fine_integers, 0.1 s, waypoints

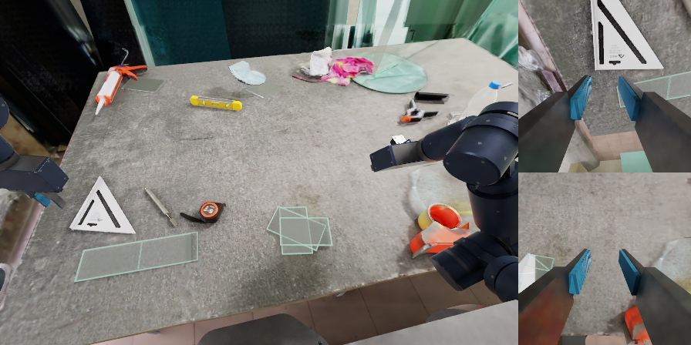R 501 -420 181, 48 0 -88, 0 -100 0, 34. L 584 430 146, 1 4 -100, -27 -96 -4, 33. Base. Head -11 52. Camera 152 -17 681, 61 -12 -78, -20 -98 0
50111,-42024,18106,30419,-62,7836,3411,58418,43040,14621,-30710,4272,-74,3265,0,0,0,-1996,9001

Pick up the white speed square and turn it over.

50170,-41966,18200,30443,-107,7856,3280,58500,43017,14649,-30722,4285,-98,3285,1503,225,0,-1993,8923
